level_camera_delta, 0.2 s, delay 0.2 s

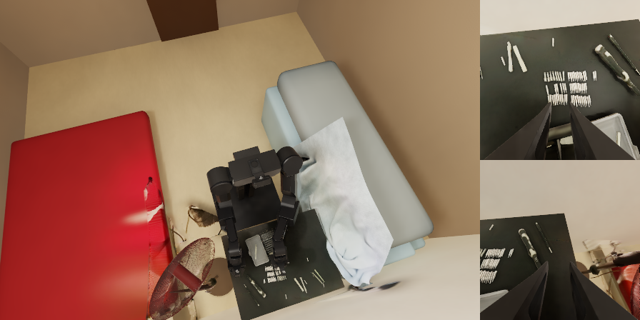R -9 1500 -115, 13 58 -80, -99 3 -14, 33. L 233 1513 -70, 8 83 -55, -99 0 -14, 27. Camera 1591, 0 92 38, 100 0 0

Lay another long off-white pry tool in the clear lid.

R500500500500500500501 L548508466505490499502
